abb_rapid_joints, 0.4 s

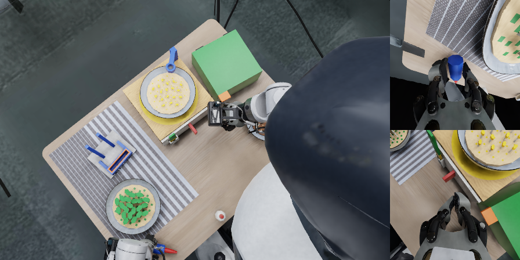R joints -78 -44 39 -109 -60 0 31, 323 -70 100, 44 56 -71, 78 -62 0, 0. L joints 95 -24 -48 -106 -24 47 -19, 145 345 18, -8 -7 -99, 63 -78 1, 32. Camera 176 135 1134, 15 -13 -98, -65 -76 0
T_ROB_R: MoveAbsJ [-78.1,-44.0,39.4,-109.4,-59.6,-0.4,31.1], vmax, fine, tool0;
T_ROB_R: g_MoveTo 0.0;
T_ROB_L: MoveAbsJ [95.0,-24.4,-48.5,-105.7,-23.9,47.2,-19.4], vmax, fine, tool0;
T_ROB_L: g_MoveTo 31.5;

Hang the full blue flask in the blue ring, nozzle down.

T_ROB_R: MoveAbsJ [-80.7,-43.5,40.8,-109.3,-56.8,1.7,27.7], vmax, fine, tool0;
T_ROB_R: g_MoveTo 26.0;
T_ROB_L: MoveAbsJ [98.7,-19.4,-51.5,-112.8,-27.3,47.6,-15.6], vmax, fine, tool0;
T_ROB_L: g_MoveTo 0.0;
